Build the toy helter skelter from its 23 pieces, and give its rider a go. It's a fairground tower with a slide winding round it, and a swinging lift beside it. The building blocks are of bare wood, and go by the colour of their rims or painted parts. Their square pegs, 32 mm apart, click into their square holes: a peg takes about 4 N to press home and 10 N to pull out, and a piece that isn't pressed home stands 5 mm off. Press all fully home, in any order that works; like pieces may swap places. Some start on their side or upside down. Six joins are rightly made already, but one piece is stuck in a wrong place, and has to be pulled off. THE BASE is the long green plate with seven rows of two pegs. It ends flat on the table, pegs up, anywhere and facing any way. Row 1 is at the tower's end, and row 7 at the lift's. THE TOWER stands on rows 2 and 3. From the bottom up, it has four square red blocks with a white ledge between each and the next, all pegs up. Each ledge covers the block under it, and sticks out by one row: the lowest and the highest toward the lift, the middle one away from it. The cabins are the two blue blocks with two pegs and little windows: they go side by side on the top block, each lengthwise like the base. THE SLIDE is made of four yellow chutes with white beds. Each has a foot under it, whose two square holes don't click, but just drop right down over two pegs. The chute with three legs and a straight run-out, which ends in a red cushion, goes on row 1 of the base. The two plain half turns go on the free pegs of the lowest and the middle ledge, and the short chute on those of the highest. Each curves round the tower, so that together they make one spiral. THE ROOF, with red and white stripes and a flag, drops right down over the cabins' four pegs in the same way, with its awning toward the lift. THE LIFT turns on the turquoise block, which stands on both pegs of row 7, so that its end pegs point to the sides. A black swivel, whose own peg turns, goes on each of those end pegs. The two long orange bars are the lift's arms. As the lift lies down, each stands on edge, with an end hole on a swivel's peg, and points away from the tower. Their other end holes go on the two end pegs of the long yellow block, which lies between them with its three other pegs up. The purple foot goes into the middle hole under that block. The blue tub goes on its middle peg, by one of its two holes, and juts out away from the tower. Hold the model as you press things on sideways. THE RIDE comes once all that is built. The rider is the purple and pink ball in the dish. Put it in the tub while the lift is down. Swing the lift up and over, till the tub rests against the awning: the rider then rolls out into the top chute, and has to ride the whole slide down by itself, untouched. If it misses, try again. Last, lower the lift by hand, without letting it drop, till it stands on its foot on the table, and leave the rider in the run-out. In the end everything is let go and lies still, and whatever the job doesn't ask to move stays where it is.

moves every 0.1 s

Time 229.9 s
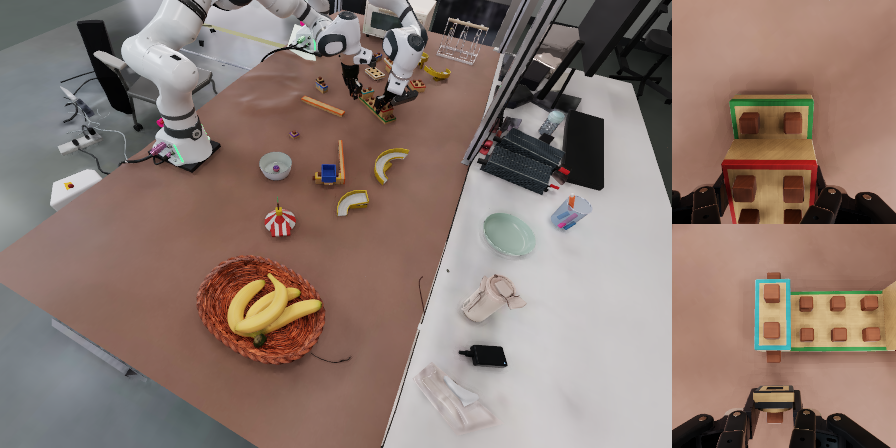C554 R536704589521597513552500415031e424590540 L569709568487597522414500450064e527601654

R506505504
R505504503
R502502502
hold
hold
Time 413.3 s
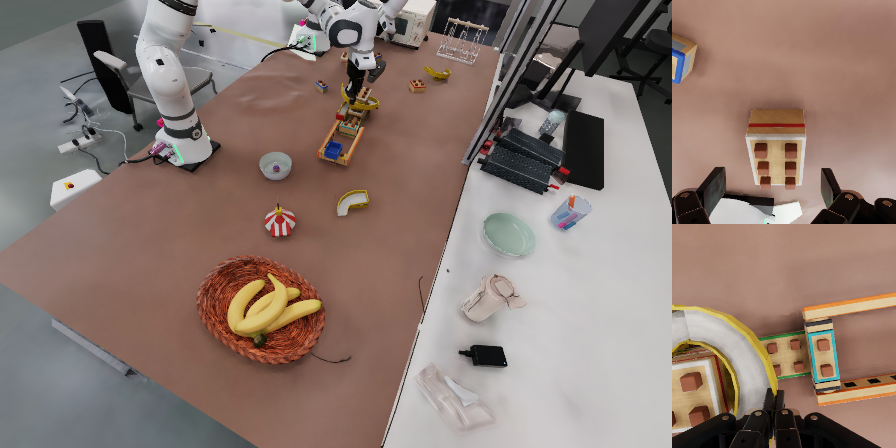C554 R530684544499600499454499411003e429567509 L544691677452587513473500404081e505545712

R501504502
R501505502
R501506502
R501506501
R501506500
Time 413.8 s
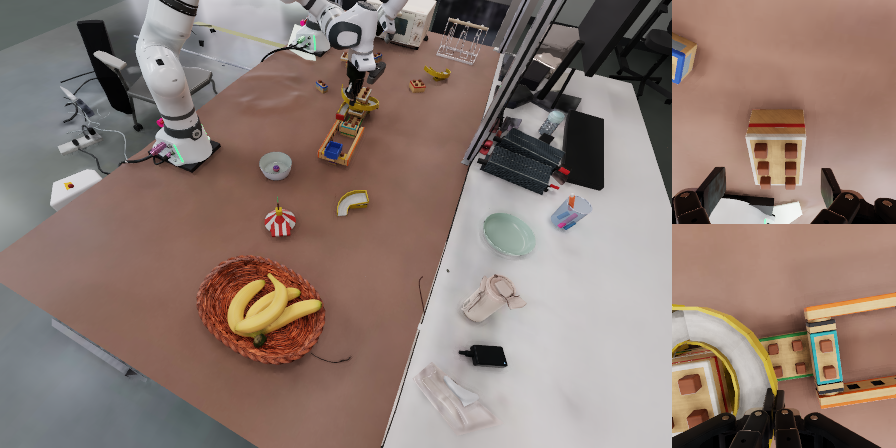C554 R530685544500600499454499411003e429567509 L544691677452587513473500404081e505545712

R500507500
R500507500
R500504500
hold
hold
hold
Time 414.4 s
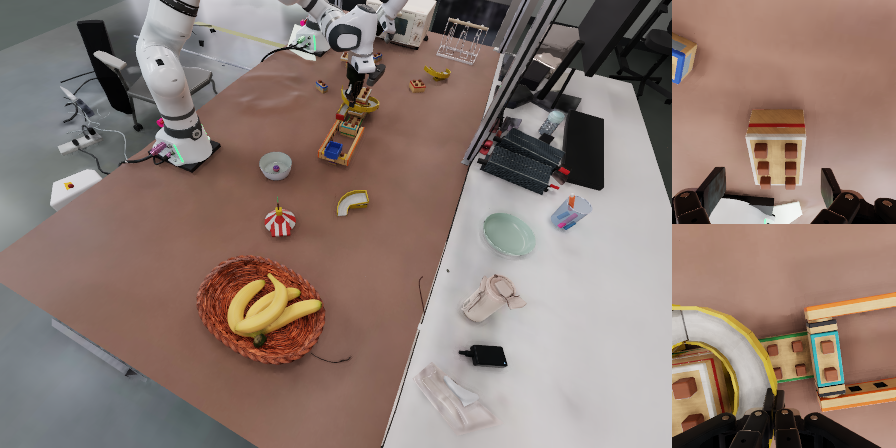C554 R530687544499600499454499411003e430568509 L544691677452587513473500404081e505546712

hold
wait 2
L493512502
L487522504
L486527504
L494515501
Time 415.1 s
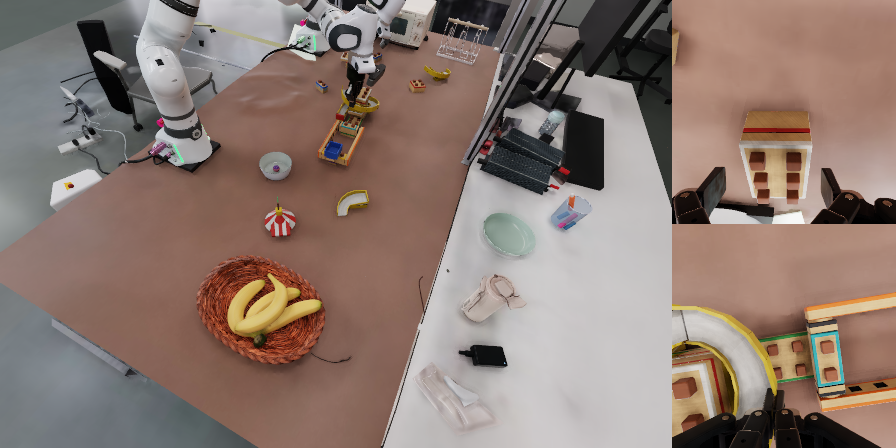C554 R530687544499600500454499411003e430568509 L539698679452587514473501404081e506546707

L496510500
L495510501
L493514502
L496512501
L497509500
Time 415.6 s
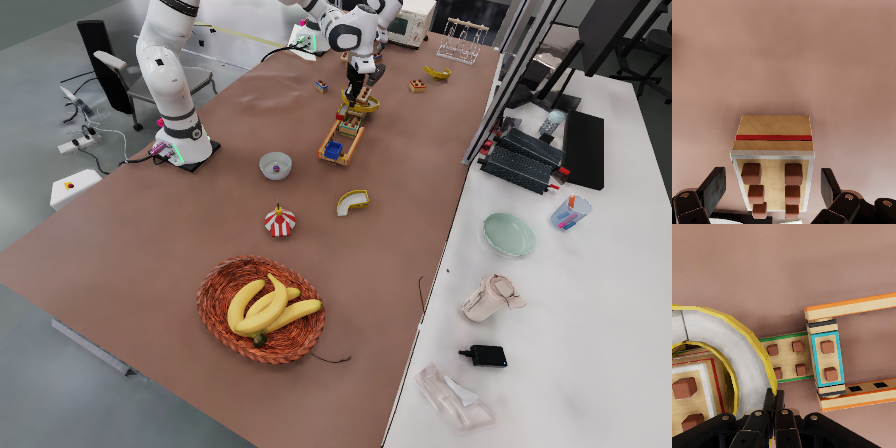C554 R530687544499600500454499411003e430568509 L537703679452587514473500404081e507547703

L497508500
L496508500
L497508501
L497508501
L499505500
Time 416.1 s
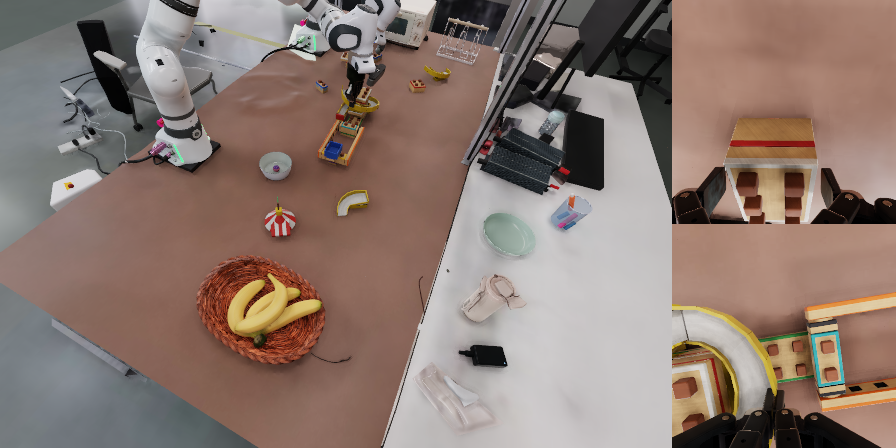C554 R530687544499600500454499411003e430568509 L535706680452587514473500404081e507548700

L500503500
hold
hold
L501501500500500500460
L501500500500500500460
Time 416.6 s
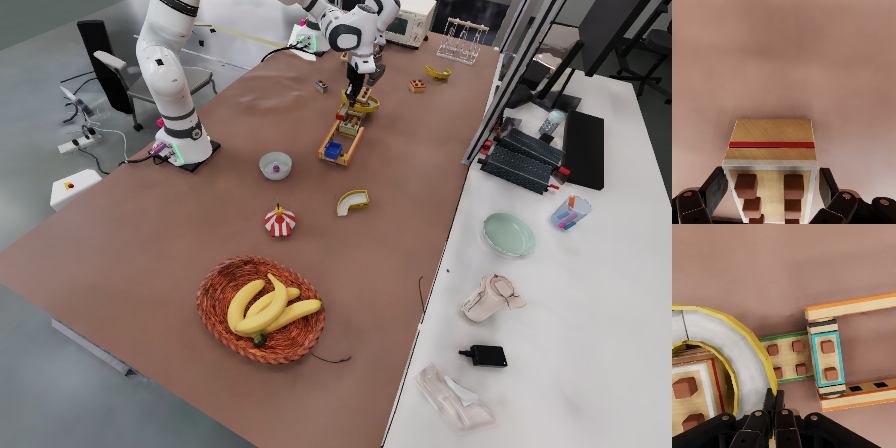C554 R530687544499600500454499411003e430568509 L535706680452587514473500404074e507548700

L501500500500500500460
L500500500500500500460
L500501500500500500460
L500501500500500500460
R500500500500500499514 L500487494500499500460
